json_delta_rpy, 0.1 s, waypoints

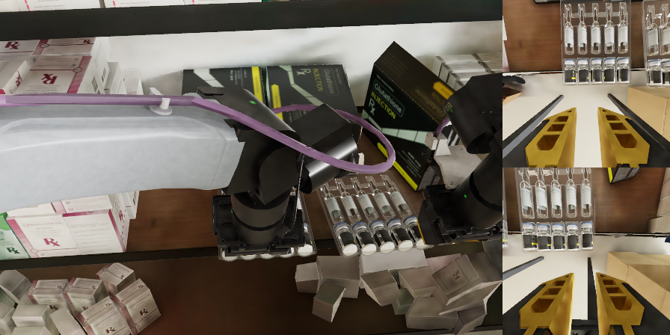R 234 -280 102, 25 2 -97, 4 -100 -1, 23. L 235 -25 109, 32 -1 -95, -2 -100 0, 23. Camera -86 6 569, 70 -6 -71, -8 -100 0

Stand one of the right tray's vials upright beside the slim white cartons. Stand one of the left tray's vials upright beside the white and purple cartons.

{"right": {"position": {"x": 22.2, "y": 3.6, "z": 0.0}, "rotation": {"roll": -0.4, "pitch": -0.2, "yaw": -0.4}, "grip": 0.24}, "left": {"position": {"x": 18.5, "y": -16.8, "z": -9.1}, "rotation": {"roll": 0.8, "pitch": 3.7, "yaw": 0.6}, "grip": 0.24}}
